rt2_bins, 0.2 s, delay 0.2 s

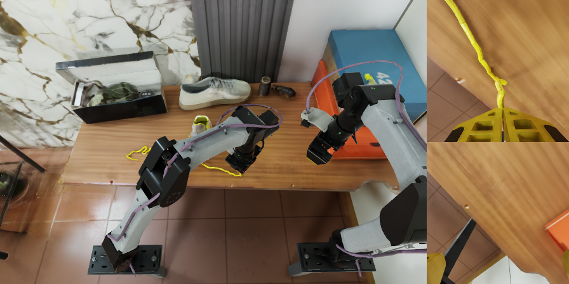R 280 -275 176, 9 13 -99, 76 -65 -1, 94. L 268 -48 67, -1 1 -100, 74 -67 -2, 1. Camera -96 27 844, 51 2 -86, -1 -100 -3

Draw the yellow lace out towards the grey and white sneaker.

0 128 128 128 128 128 128 1 128 128 110 127 128 128 255
